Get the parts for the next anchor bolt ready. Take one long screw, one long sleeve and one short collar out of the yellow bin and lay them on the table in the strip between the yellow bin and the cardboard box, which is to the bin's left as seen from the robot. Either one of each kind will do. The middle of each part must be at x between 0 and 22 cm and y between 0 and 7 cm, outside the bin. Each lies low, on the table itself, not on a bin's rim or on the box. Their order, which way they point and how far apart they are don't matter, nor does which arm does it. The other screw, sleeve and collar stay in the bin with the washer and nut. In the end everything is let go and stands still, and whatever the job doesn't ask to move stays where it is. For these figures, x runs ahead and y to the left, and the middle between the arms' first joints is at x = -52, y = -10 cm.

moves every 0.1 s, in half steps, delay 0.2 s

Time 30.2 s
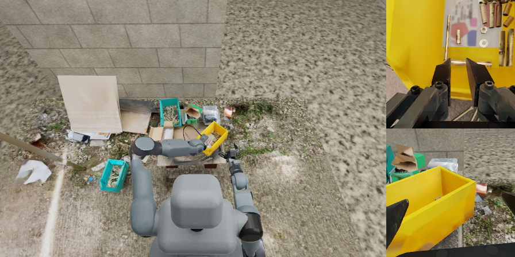C558 R558812415485525596599499516102e579808253 L519842427517585550577520440017e434731360

L509520518
L507516516
L506514511
L504514511
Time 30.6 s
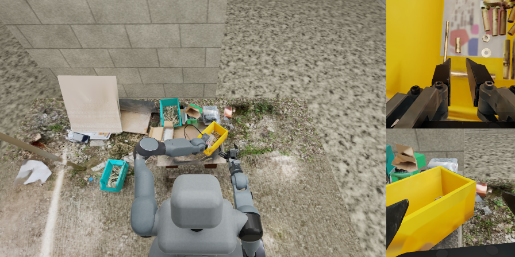C558 R558812415485525596599499516102e579808253 L522846431517585550577520440017e439734361

L504514509
L504512509
L504510509
L503506507
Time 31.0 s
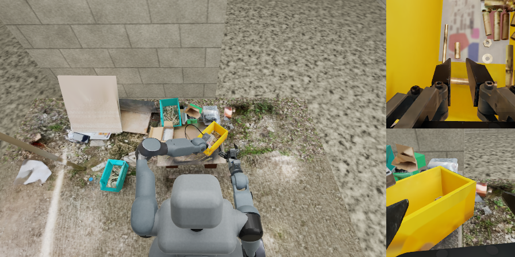C558 R558812415485525596599499516102e579808253 L523848433517585550577520440017e441736361

L500504502e498510498
Le496510497
hold
hold
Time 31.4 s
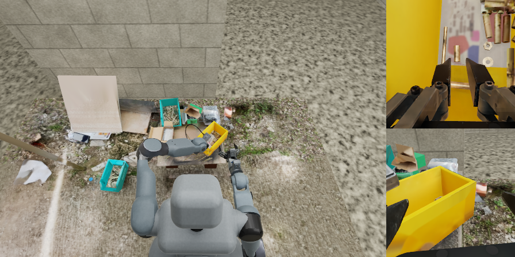C558 R558812415485525596599499516102e579808253 L524849433517585550577521440017e442737361

hold
L501512508
L501522514
L504524513
L504520513
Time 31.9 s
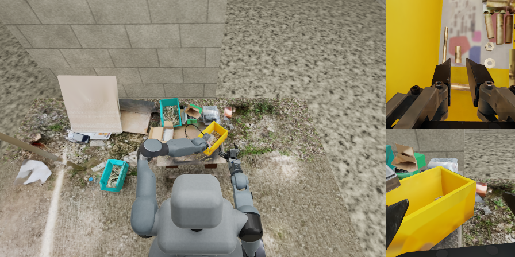C558 R558812415485525596599499516102e579808253 L524850434517585550577521440017e442738361

L502514511
L501510506
L503508505
L506508503
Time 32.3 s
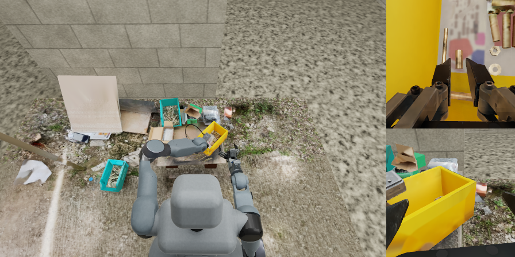C558 R558812415485525596599499516102e579808253 L524854437516585550577521440017e445741361

L504506503502502500483e498512498
L500504500500502500483e496512497
L498502498498500500491
L498502498500498500493
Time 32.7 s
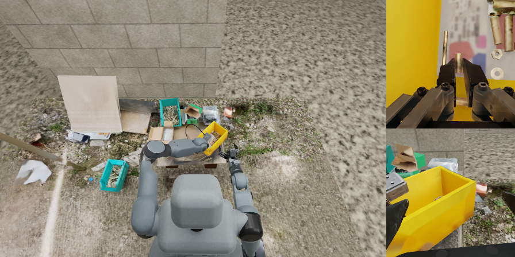C558 R558812415485525596599499516102e579808253 L525855437517585551577521439007e445742361

L500502500500498500493
L503502496498500500493
L501490492
L500478488
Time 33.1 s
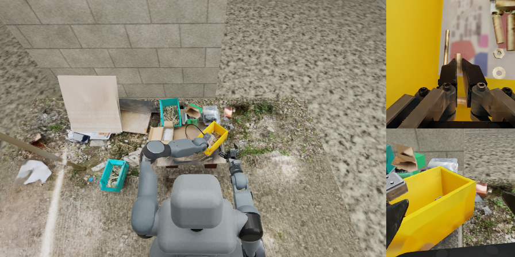C558 R558812415485525596599499516102e579808253 L524855438516585551577522440007e445742361

L491460480
L483448472
L479450470500500498493
L483456468500498498493
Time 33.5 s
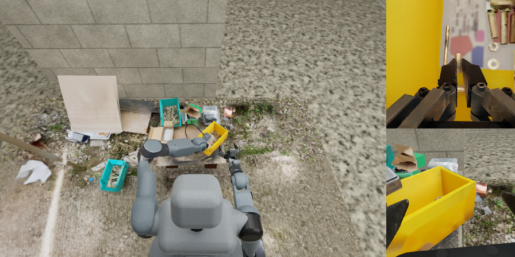C558 R558812415485525596599499516102e579808253 L522850434516585550577521440007e441740361

L491476480
L503490492
hold
hold
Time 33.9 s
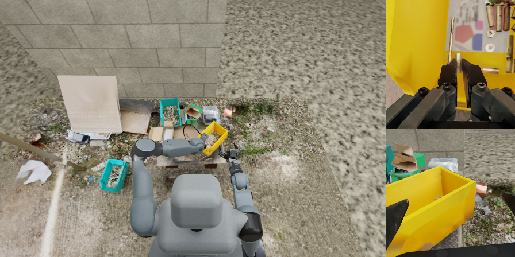C558 R558812415485525596599499516102e579808253 L519844430516585550578521441007e434735360

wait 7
L484486487500496498493
L471470472498492498493
L456470463497488495493
L454474461497486493493
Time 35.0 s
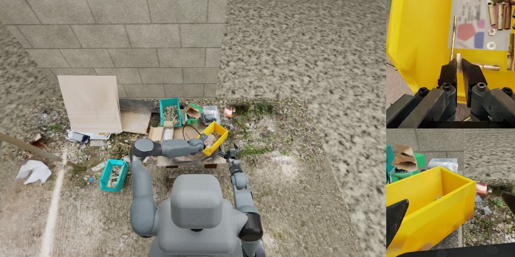C558 R558812415485525596599499516102e579808253 L515841428514585551580520444007e430734359

L450482460497486495493
L449492468497488495493
L442502473497486493493
L431510477497482493493
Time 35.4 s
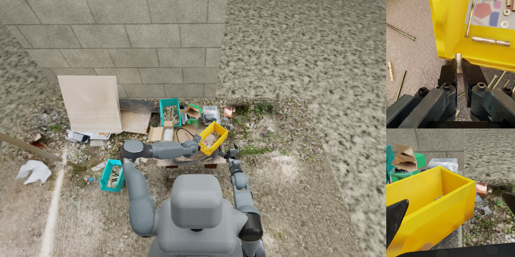C558 R558812415485525596599499516102e579808253 L506837422513585551586516451007e420732355

L461512481496490497493
L462520487496490497493
L449526491497486495493
L428536491495484495493
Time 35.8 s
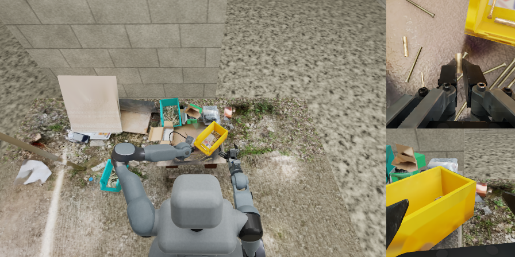C558 R558812415485525596599499516102e579808253 L495838419511585551591512460007e411732351

L459524490496492497493
L460528495498494500493
L454534498498492498493
L438542497498490498493e467528472
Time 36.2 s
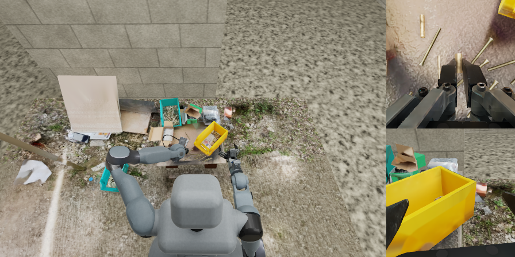C558 R558812415485525596599499516102e579808253 L484842418509586551594509468007e404735346

L453530500498494500493e474524477
L472528497
L479524502
L478528500
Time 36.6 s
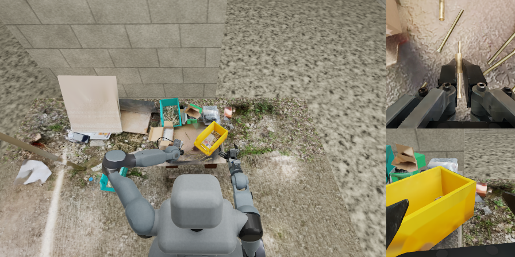C558 R558812415485525596599499516102e579808253 L475849417508586550596507473007e400738343

L478524500
L484520499
L486516501
L486516499
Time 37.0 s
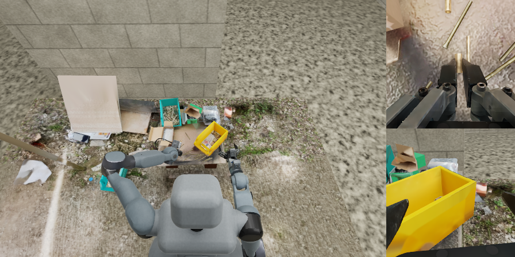C558 R558812415485525596599499516102e579808253 L472852417508586550596507472007e399739342

L486516499
L490514500
L494512499
L496506499500500500514
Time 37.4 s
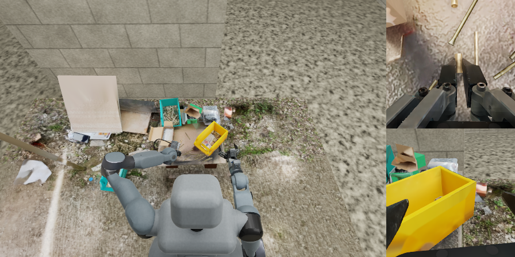C558 R558812415485525596599499516102e579808253 L470855417508586550596507473007e399740341

L498502498500500500511
L498502498500500500508
hold
hold
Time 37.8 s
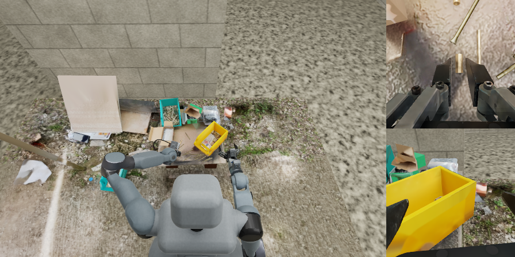C558 R558812415485525596599499516102e579808253 L470855417508586550596507473017e398740341

hold
L498488491
L497472483
L498448477
L501432472
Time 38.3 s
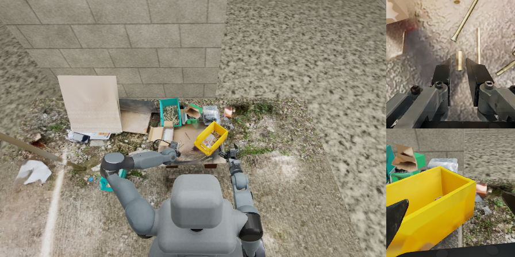C558 R558812415485525596599499516102e579808253 L469854416507586550596507473017e397739340

L502418476500502500533
L504412478500502500533e469476470
L506422487502500498523e474484475
L508438491502500498506
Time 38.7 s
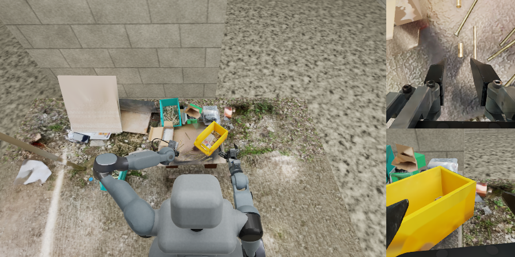C558 R558812415485525596599499516102e579808253 L468840411507587549596508473035e392733336

L505468495
L504488501
hold
hold
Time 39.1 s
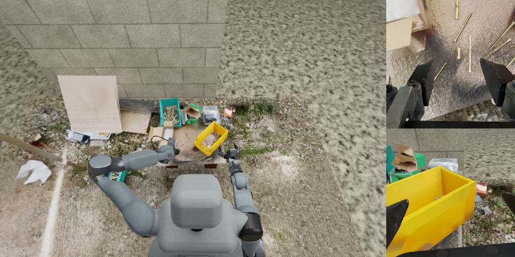C558 R558812415485525596599499516102e579808253 L469830410507586551596508473049e389731333

hold
hold
hold
hold
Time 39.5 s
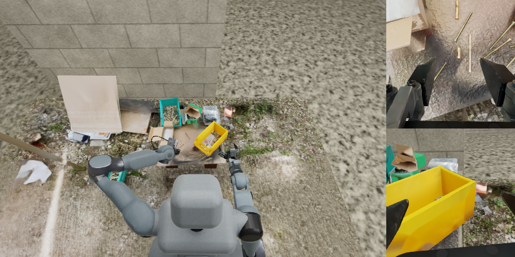C558 R558812415485525596599499516102e579808253 L468830410507586550596508473049e389731333

hold
hold
hold
hold
